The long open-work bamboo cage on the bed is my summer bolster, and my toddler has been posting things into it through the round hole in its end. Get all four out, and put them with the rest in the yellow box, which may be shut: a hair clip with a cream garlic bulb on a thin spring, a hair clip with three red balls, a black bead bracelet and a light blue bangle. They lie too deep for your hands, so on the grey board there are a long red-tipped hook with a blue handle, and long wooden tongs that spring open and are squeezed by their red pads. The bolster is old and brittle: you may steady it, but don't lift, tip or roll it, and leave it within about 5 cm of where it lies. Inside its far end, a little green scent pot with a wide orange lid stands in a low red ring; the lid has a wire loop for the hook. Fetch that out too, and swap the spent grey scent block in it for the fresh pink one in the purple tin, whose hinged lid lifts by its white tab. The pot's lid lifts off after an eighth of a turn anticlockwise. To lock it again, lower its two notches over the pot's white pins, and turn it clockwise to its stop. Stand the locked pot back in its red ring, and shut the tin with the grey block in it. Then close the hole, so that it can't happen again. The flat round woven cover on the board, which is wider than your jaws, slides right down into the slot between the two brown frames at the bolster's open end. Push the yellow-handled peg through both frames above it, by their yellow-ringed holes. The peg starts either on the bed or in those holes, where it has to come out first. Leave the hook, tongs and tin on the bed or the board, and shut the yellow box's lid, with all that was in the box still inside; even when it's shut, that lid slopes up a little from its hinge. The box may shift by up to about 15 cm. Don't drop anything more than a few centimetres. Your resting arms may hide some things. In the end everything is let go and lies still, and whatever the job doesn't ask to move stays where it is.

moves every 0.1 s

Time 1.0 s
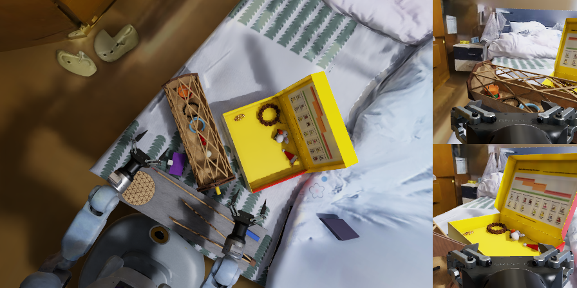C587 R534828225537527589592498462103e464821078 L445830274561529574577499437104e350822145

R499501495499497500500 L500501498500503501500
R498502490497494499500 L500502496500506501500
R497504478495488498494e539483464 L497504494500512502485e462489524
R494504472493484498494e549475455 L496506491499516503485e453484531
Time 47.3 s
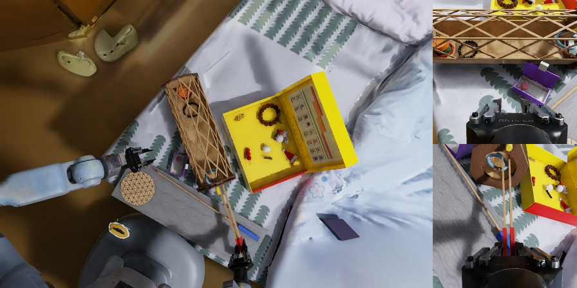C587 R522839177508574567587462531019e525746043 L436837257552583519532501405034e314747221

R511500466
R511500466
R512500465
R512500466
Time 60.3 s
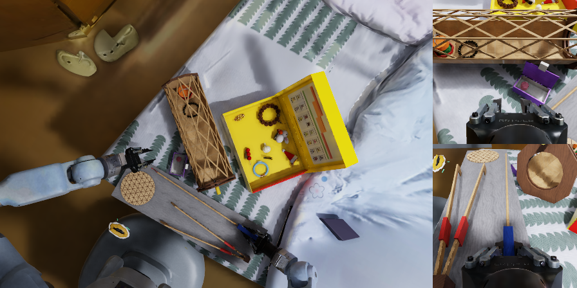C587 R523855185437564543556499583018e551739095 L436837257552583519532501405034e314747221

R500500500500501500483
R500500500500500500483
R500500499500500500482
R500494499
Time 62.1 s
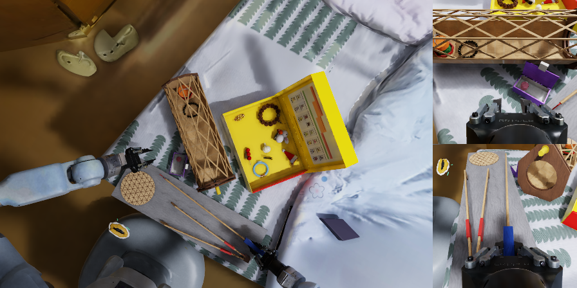C587 R529842172442568545561500579018e544736071 L436837257552583519532501405034e314747221

R504488480500504499490
R505487473500504498490
R506488466500505498490
R502490482500503499490
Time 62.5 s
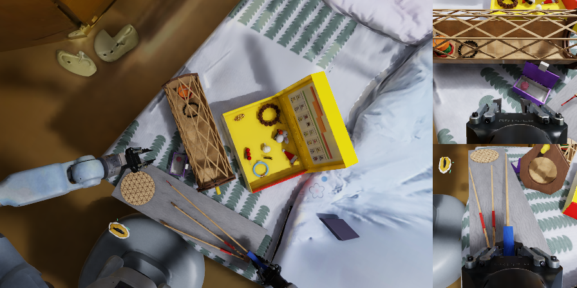C587 R531838161447570547566500575018e536740055 L436837257552583519532501405034e314747221

R502490482500503499490
R504489474500504498490
R506489466500506498490
R503490479500504498490
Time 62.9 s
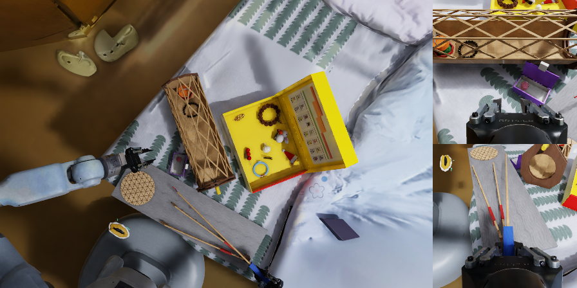C587 R533835151451572550570498571018e525745043 L436837257552583519532501405034e314747221

R503491478500504498490
R502490471500505498490
R504490464499507499490
R502493480499504499490
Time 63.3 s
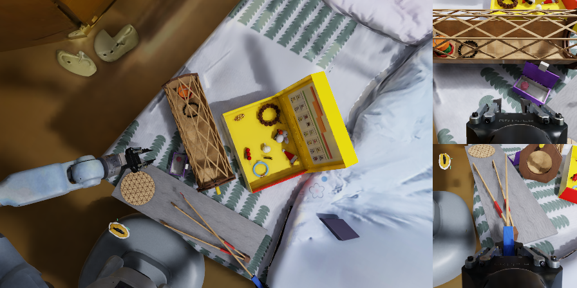C587 R535831140457574552575497566018e513747033 L436837257552583519532501405034e314747221

R503494480499505499490
R503491472500507499490
R503494471499507499490
R503494473499509499490e470489484
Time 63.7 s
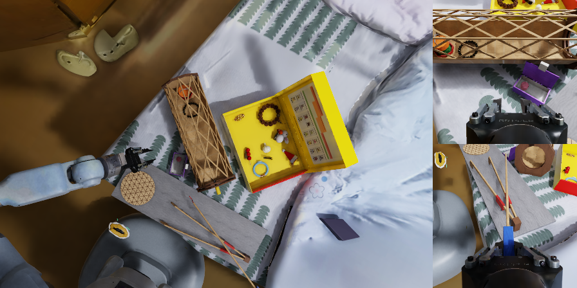C587 R537828130463575556581496559018e502748027 L436837257552583519532501405034e314747221

R503493470500512499490e463486482
R502496470500516499490
R500497479500517500490
R495499496501514500490
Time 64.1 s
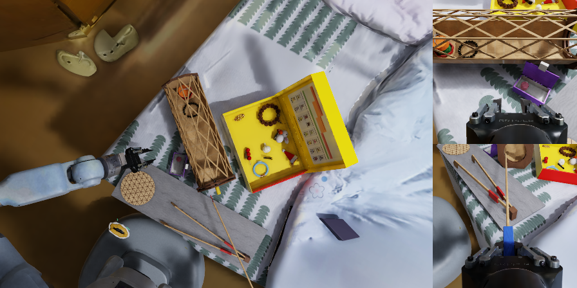C587 R538827120477575562592495540018e487745021 L436837257552583519532501405034e314747221

R492501509501511500490
R487503524501505501490e497499499
R485504532e509501502
R484505536
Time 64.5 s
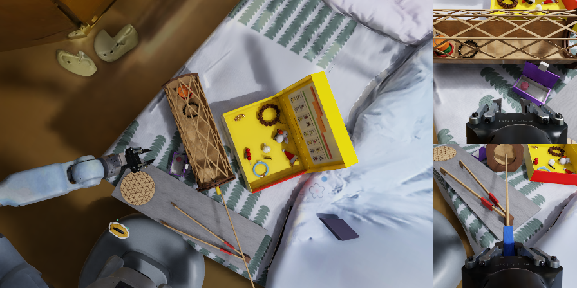C587 R534828129481574564595496532018e486745021 L436837257552583519532501405034e314747221

R485505536
R485505536501500500490
R485504536
R488502524
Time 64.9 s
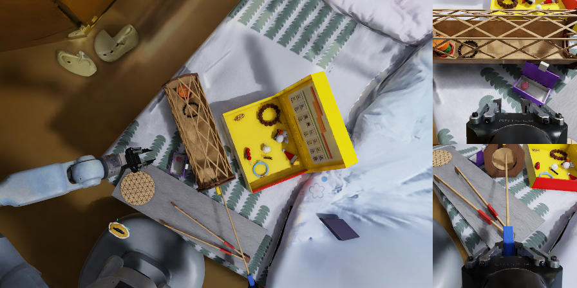C587 R529830143482574565595495532018e493748023 L436837257552583519532501405034e314747221

R489502525
R489505530501500500490
R485504537
R489502524
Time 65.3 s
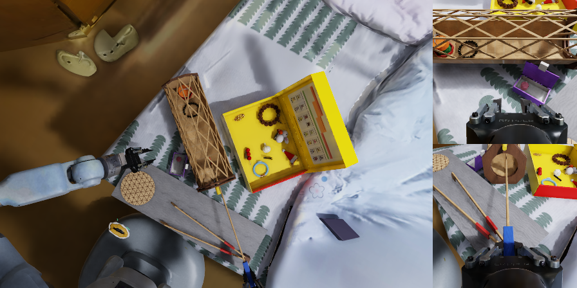C587 R526832153482574565595495532018e500749026 L436837257552583519532501405034e314747221

R489502524
R488504530
R484503536501499501490e529509518
R489502524e519507512
